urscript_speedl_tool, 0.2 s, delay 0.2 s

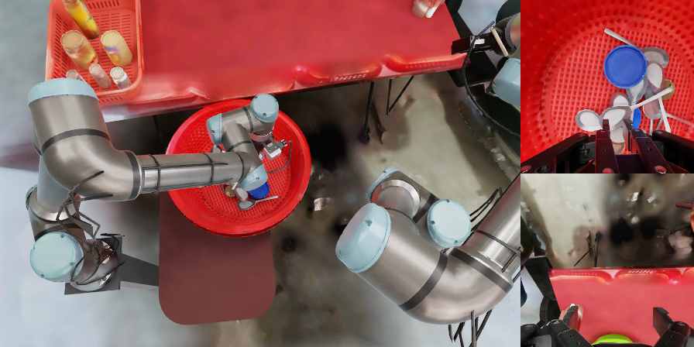R 496 694 567, -4 87 49, -99 1 -11, 87. L -30 1124 476, -13 99 -2, -80 -11 -59, 20. Camera 1116, -1 94 34, 100 1 0

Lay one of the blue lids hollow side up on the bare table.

speedl(in_tool([0.000, 0.000, 0.000, 0.00, 0.00, 0.00]), a=5) # right
rq_move(1) # right
speedl(in_tool([0.018, 0.003, 0.064, -0.07, -0.03, -0.24]), a=5) # left
rq_move(206) # left
